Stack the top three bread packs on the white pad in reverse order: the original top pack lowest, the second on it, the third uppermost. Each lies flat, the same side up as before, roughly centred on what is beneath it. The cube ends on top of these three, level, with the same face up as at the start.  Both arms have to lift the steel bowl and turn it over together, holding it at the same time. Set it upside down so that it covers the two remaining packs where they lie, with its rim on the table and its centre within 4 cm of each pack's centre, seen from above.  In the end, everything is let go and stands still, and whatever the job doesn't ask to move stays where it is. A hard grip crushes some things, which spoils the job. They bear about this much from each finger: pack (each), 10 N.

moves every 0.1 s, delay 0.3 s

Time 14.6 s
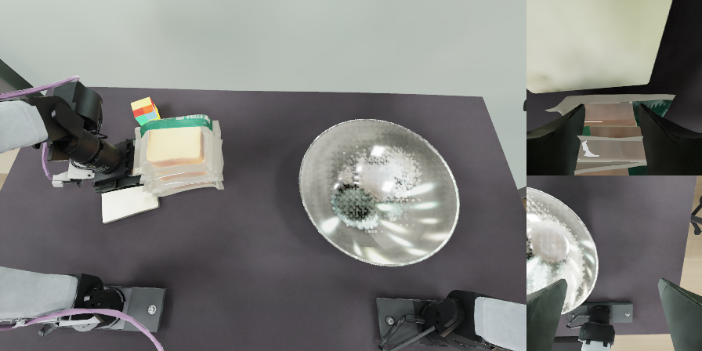C567 R593566303505590543600498492087 L434635310522597503485501599051

hold
hold
hold
hold
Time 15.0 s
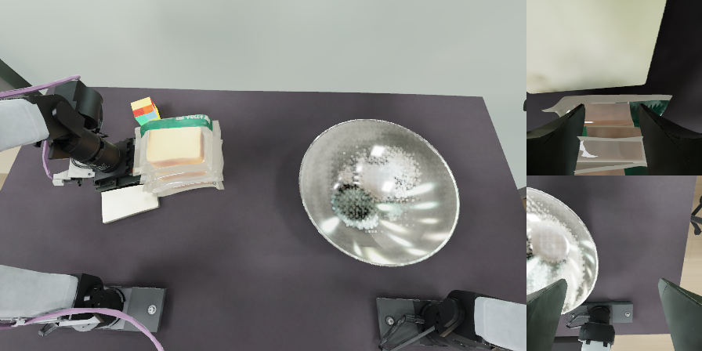C567 R593566303505590543600498492087 L434635310522597502485501599051

L501500500
L502500501
L502500501
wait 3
L502500500
L503500501
L503500501
hold
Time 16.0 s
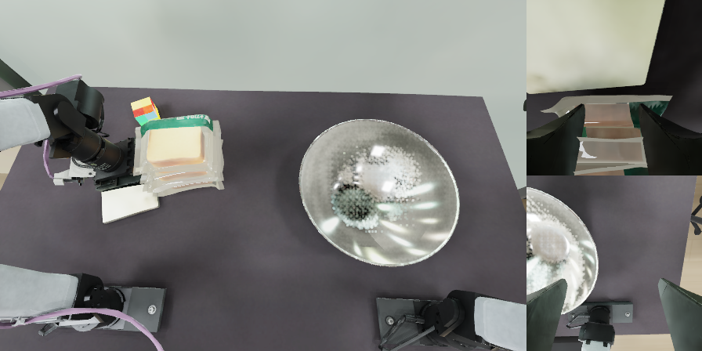C567 R593566303505590543600498492087 L434635311522598502485501599051

hold
hold
hold
L499501495499495502500
